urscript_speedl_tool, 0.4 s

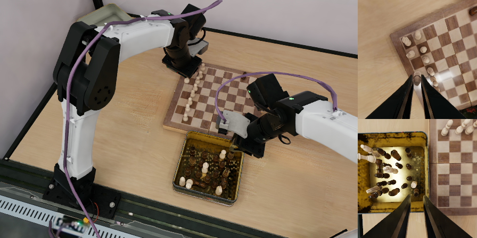R 155 649 316, -38 92 11, 29 1 96, 22. L 27 642 565, 19 95 25, 79 0 -61, 13. Camera 725, 0 85 52, 100 0 0

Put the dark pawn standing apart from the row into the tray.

speedl(in_tool([-0.028, 0.181, -0.058, -0.44, 0.12, 0.84]), a=5) # right
rq_move(131) # right
speedl(in_tool([-0.193, 0.134, -0.092, -0.27, -0.03, 0.82]), a=5) # left
rq_move(255) # left
